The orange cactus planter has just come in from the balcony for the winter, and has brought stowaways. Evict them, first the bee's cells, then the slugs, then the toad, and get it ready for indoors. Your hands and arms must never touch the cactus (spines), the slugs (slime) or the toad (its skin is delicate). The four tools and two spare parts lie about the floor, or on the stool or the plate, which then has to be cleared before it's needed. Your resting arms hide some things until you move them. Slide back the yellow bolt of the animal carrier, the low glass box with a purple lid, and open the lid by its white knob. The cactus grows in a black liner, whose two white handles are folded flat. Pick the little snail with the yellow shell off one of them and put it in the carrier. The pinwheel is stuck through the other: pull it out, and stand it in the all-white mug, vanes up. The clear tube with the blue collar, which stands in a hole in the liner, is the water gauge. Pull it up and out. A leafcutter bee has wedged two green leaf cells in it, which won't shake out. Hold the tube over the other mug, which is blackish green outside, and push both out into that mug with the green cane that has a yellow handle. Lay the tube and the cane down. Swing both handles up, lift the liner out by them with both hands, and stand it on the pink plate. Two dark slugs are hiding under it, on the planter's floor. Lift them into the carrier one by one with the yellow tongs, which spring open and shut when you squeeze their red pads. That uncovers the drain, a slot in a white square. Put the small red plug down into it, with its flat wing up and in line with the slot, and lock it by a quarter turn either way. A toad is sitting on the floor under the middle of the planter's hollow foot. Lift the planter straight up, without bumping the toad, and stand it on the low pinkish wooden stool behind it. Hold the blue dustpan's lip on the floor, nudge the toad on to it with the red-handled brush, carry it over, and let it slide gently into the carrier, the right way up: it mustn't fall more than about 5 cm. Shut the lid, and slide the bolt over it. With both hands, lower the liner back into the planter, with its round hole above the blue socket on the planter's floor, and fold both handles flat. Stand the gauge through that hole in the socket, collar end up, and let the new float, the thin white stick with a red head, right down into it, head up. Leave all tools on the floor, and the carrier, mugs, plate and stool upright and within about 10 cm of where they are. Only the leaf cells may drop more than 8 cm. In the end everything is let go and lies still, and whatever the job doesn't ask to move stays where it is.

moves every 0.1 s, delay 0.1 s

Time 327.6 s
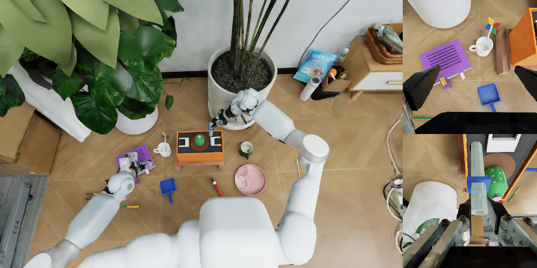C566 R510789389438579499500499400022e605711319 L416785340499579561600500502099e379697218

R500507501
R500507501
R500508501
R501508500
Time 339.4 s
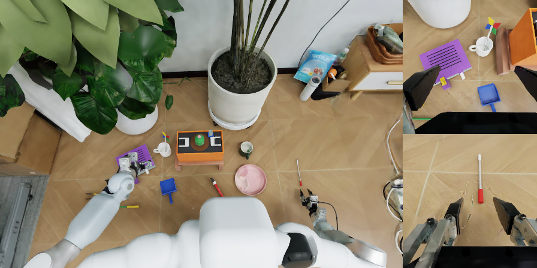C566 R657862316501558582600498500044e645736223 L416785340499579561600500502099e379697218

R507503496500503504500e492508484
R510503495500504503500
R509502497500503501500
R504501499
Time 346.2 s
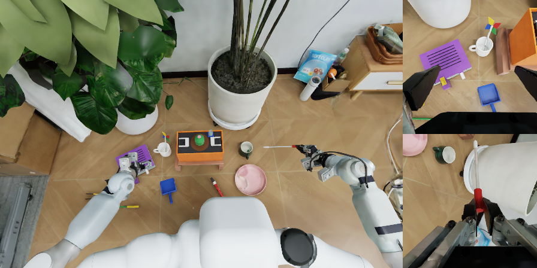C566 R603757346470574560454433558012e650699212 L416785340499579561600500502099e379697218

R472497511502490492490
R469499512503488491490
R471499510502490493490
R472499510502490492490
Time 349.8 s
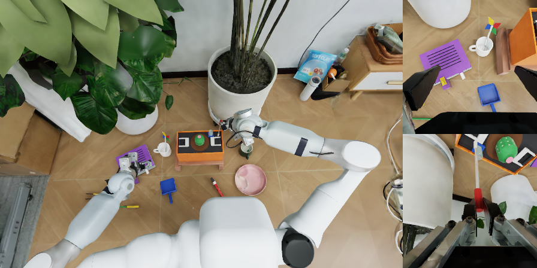C566 R521758377471581551413499451012e623678304 L416785340499579561600500501099e379697218

R497500506501498498490
R498500503
Re496491500
Re497491499
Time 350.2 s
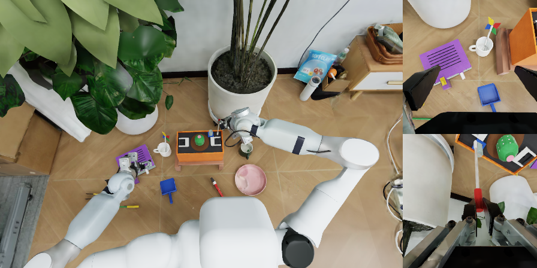C566 R520759378471581551414501450012e621675305 L416785340499579561600500501099e379697218

R501499501
hold
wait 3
R499500503
R497501505
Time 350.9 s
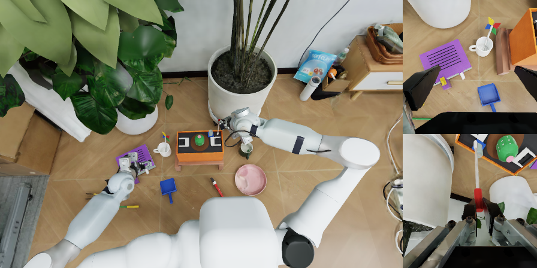C566 R520758379472581551414501450012e620672305 L416785340499579561600500501099e379697218

R495502506e489488504
R495502506e487485504
R497501506
R496501506
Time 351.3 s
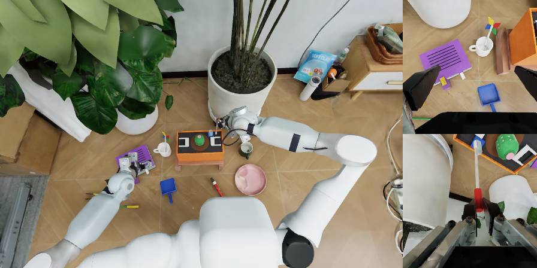C566 R518759381472581551414501450012e617669307 L416785340499579561600500501099e379697218

R495502505
R495502506e487488504
R495502505499500499490e486485503
R497500506
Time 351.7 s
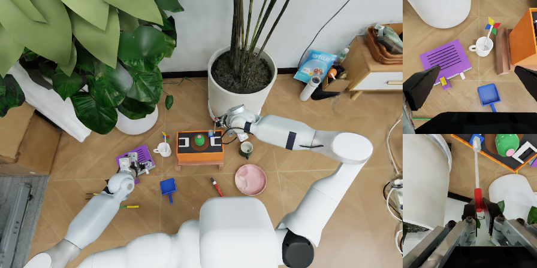C566 R516760382472582550414501450012e613667308 L416785340499579561600500501099e379697218

R496500506
R496501506
R495503505e489491503
R494503505e487489502
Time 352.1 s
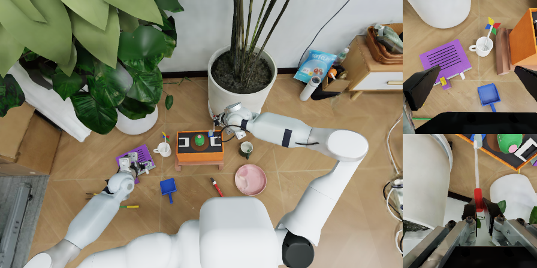C566 R513760384472582550414501450012e609665309 L416785340499579561600500501099e379697218

R496501506
R496500506
R495501506
R495502505e489492502
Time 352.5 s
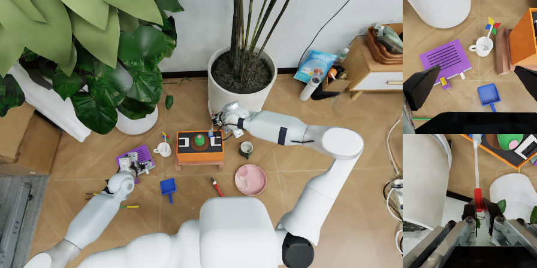C566 R512760387473582550414502450012e606662310 L416785340499579561600500501099e379697218

R497502503e490490500
R501500502
R502501501
R500502500
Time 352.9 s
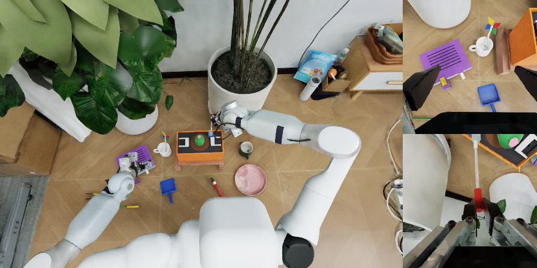C566 R511761387473582550414502450012e603660310 L416785340499579561600500501099e379697218

R500503500
R500504500e494493499
R500505499e493492499
R502503500
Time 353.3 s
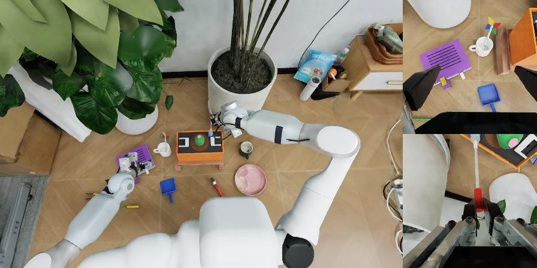C566 R511762387472582550414502450012e602659310 L416785340499579561600500501099e379697218

R501503500
R500504499
R500504499
R500505499
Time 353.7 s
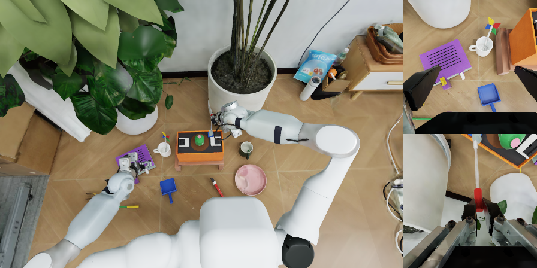C566 R511763388473582551413502450012e601658310 L416785340499579561600500501099e379697218

R499506499e494496501
R499507499e493496501
R501507499
R501507500
